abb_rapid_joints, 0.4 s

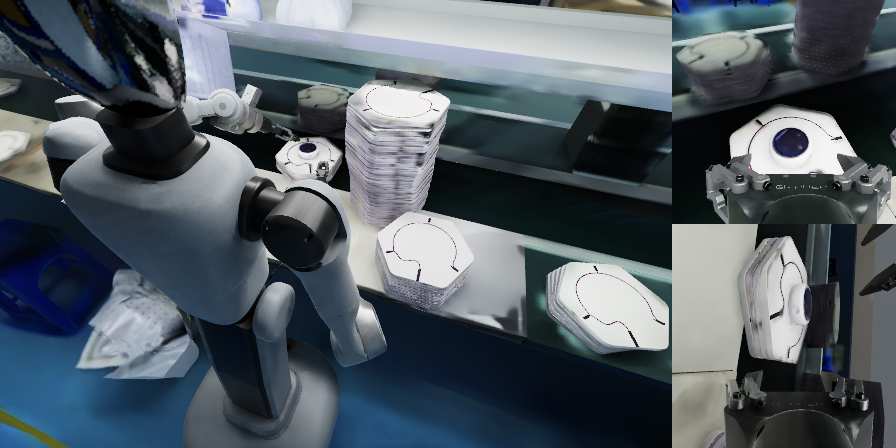R joints -69 72 -4 117 -84 -23 -38, 519 -45 109, 90 22 -37, 36 9 93, 71. L joints 2 -34 46 -113 -105 32 -46, 590 116 182, 70 -26 -67, -34 -94 0, 101. Camera -290 -377 833, 62 23 -75, 34 -94 0
T_ROB_R: MoveAbsJ [-69.2,72.5,-3.9,117.0,-84.1,-22.6,-38.2], vmax, fine, tool0;
T_ROB_R: g_MoveTo 70.6;
T_ROB_L: MoveAbsJ [2.0,-33.9,46.0,-112.6,-104.7,32.1,-46.1], vmax, fine, tool0;
T_ROB_L: g_MoveTo 101.1;

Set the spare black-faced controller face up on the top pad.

Stop;
